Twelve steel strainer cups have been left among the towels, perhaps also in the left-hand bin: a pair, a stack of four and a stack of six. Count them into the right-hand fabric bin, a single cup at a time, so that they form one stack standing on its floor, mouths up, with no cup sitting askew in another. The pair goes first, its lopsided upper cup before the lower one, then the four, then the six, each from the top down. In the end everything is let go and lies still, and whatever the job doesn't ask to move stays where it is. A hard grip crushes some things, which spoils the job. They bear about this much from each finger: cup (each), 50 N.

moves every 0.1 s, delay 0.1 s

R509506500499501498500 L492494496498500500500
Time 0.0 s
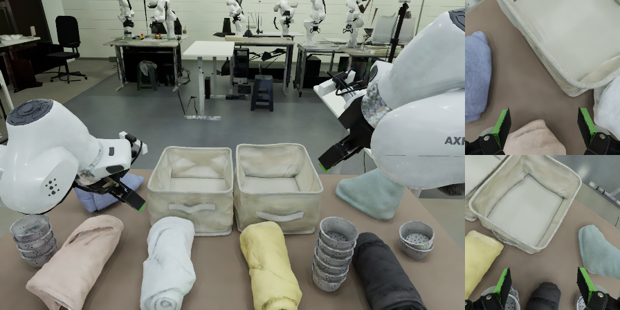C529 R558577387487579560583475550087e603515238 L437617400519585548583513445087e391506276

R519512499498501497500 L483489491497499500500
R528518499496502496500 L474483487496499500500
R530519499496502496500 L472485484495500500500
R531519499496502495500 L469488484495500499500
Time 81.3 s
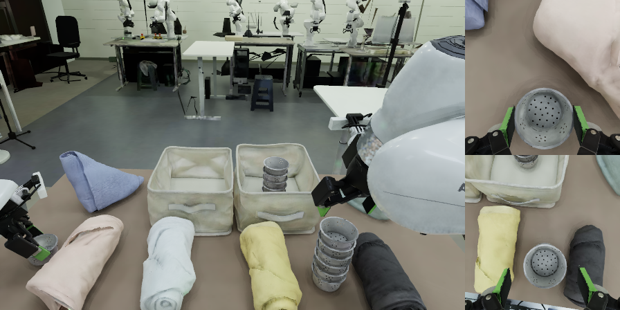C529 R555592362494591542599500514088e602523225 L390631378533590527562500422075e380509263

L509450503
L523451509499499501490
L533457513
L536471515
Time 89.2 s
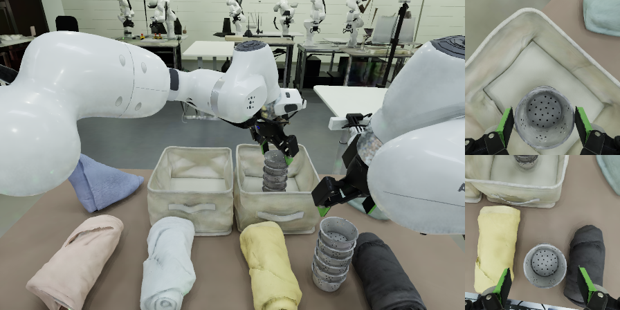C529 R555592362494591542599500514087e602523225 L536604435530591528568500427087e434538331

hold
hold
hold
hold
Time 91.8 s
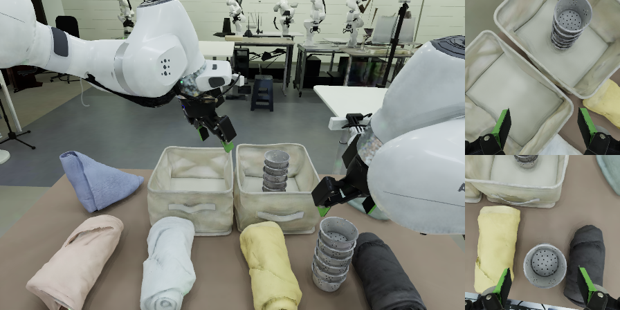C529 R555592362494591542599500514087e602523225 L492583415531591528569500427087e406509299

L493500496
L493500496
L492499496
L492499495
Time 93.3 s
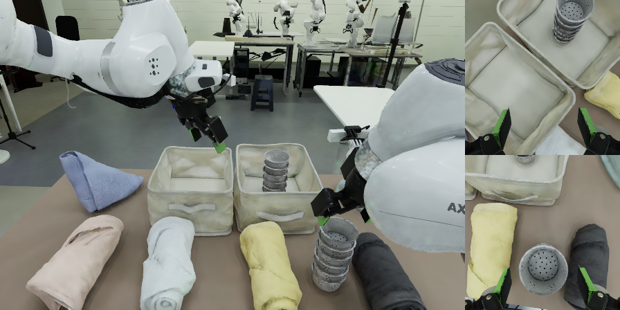C529 R556598362494591542599500515087e602522226 L489583413531591528568500427087e404508296

R499514500
R499510501
R499506501
R499506501
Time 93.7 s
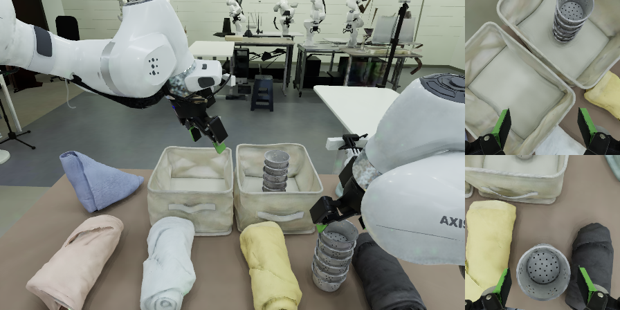C529 R556603362494591542599500515087e602521227 L488583412531591528568500427087e404508296

R499508501
R499509501
R498507500
R498504500501501500460
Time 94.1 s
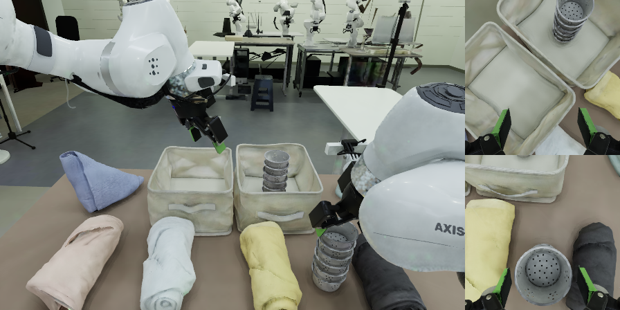C529 R556606362494591542599500515087e601521228 L488583412531591528568500427087e404508296

R499502500501501500460
R500501501500500500460
R500500501500500500460
R500500500500500500460
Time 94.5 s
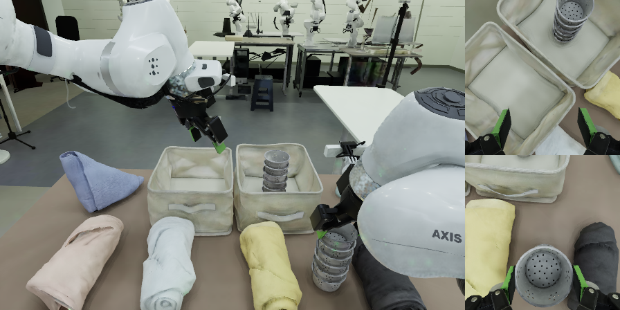C529 R556606362494590542599500514075e601521228 L488583412531591528568500427087e404508296

R500501500500500500460
hold
R500488500
R500476500
R497464513
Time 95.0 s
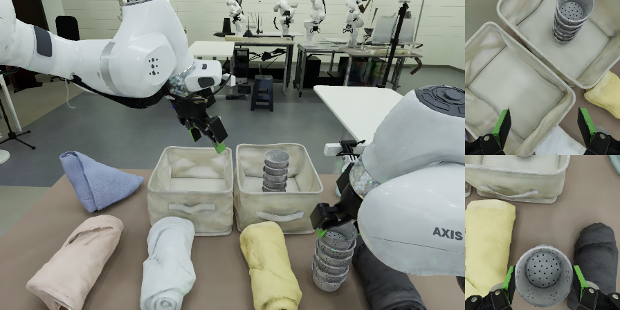C529 R555602362494590542599500514075e601520230 L488583412531591528568500427087e404508296

R495463526499499500490
R492475536499498500490
R491484536
R491490533
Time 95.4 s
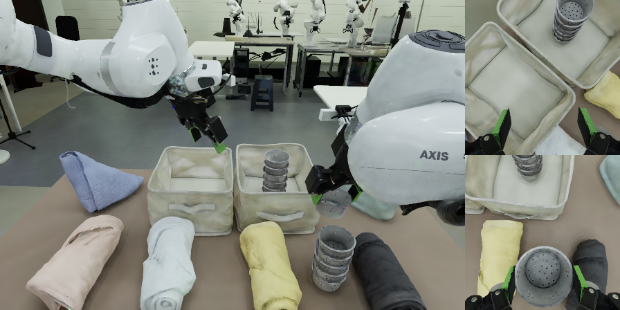C529 R552591374492591541599501516075e598515238 L488583412531591528568500427087e404508296

R491489533501499499490
R491490535
R491492535500498499490
R491492534
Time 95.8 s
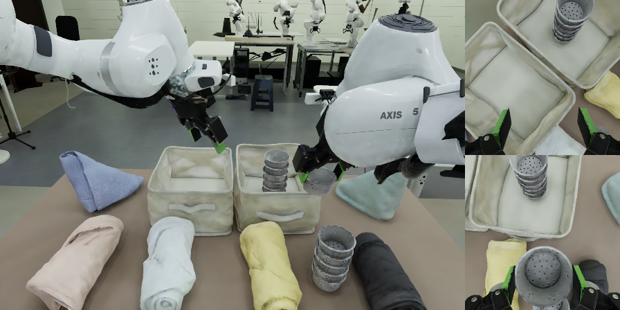C529 R548587388492591542598500518075e594510252 L488583412531591528568500427087e404508296

R491492534
R491492535500499500490
R490493535
R491494536500499500490
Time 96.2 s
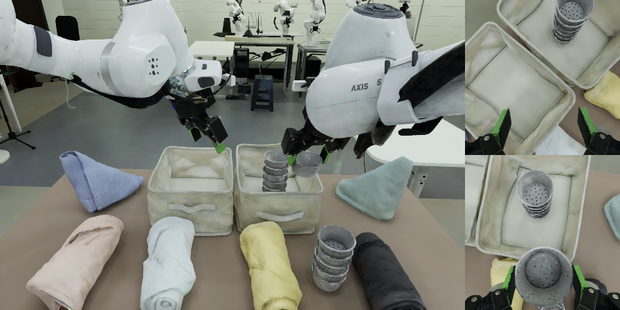C529 R544585402491591541598501520075e592507266 L488583412531591528568500427087e404508296

R491495533500499499490
R495496520
R496497516
R497497515501499499490
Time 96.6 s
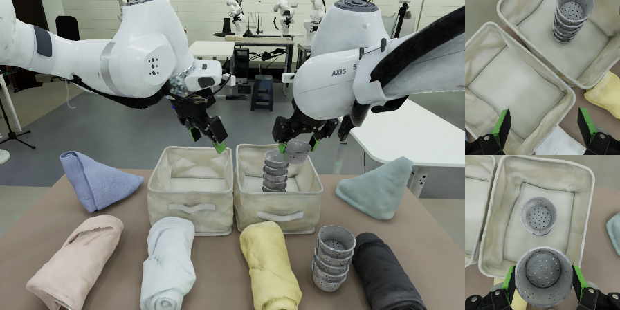C529 R541584412491591541598501521075e591507278 L488583412531591528568500427087e404508296

R496498519
R497499517
R498497509
R499498506
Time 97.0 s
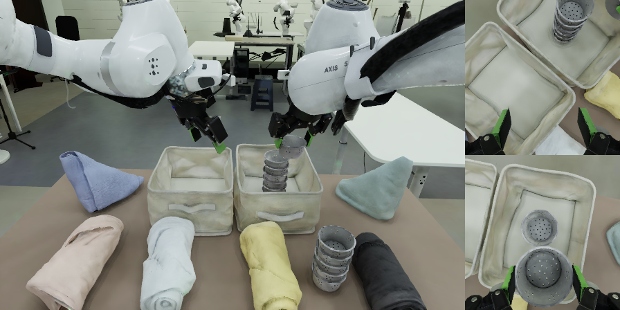C529 R539583418490591541598500522075e591508283 L488583412531591528568500427087e404508296

R499499506
R499499509
R498499509
R499499508
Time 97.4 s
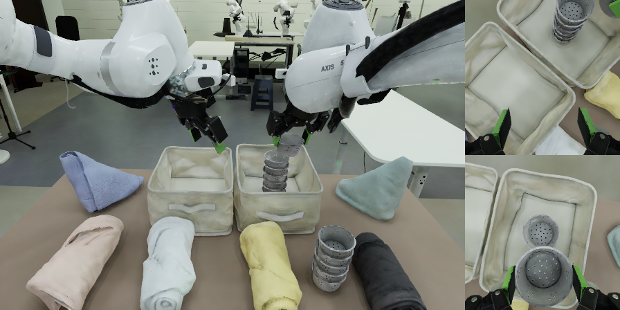C529 R538584421490590541598500522075e591508286 L488583412531591528568500427087e404508296

R499499508
R500499505
R501498503
hold
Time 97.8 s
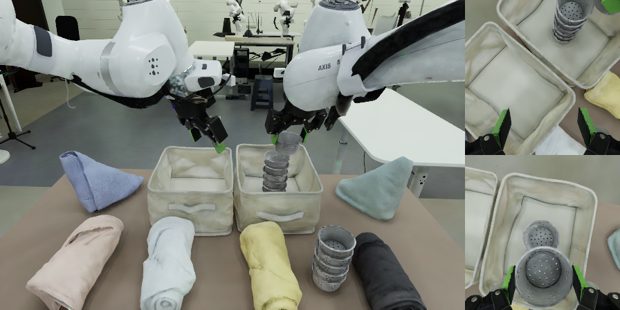C529 R538584422490591541598500522075e591508288 L488583412531591528568500427087e404508296

R501498500
hold
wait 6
R497503510500499500490
R494506520
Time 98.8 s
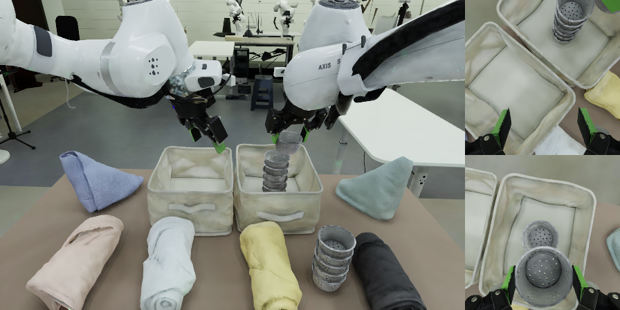C529 R538583423491590542598500522075e591509291 L488583412531591528568500427087e404508296

R490512529
R491515529
R493509517
R496509508
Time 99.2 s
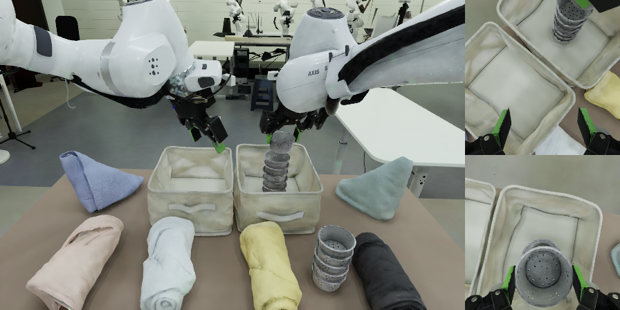C529 R535589433491591541597500522075e590511299 L488583412531591528568500427087e404508296

R498512503
R498511503
R499509504
R499505501
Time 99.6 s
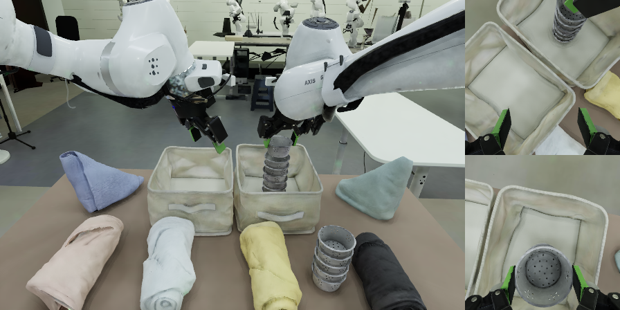C529 R535592434491591541597500522075e590512302 L488583412531591528568500427087e404508296

R499509501
R499511501
R499510502
R499508501
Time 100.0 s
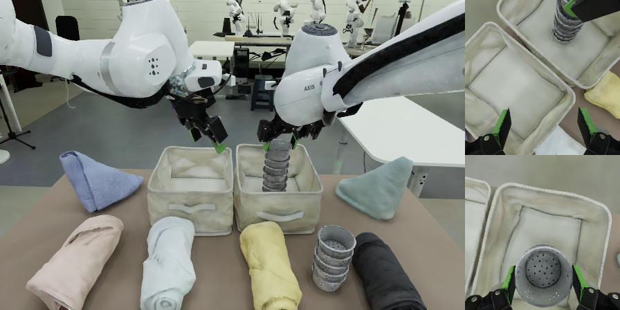C529 R535595434491591541597500522075e590512303 L488583412531591528568500427087e404508296

R499508501
R500509501
R499506502
R499503501500500501514
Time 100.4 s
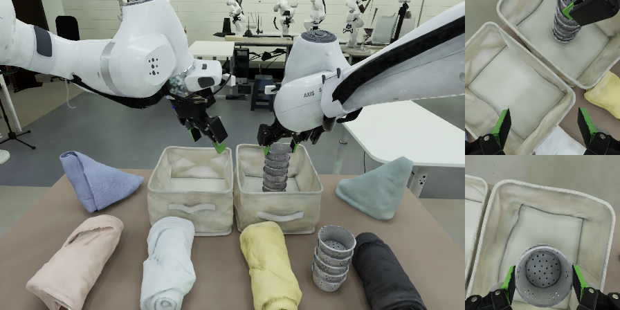C529 R535598434491591541597500522075e590513303 L488583412531591528568500427087e404508296

R499503501500500501513
R499503501500499500513
R499502501500499500507
hold
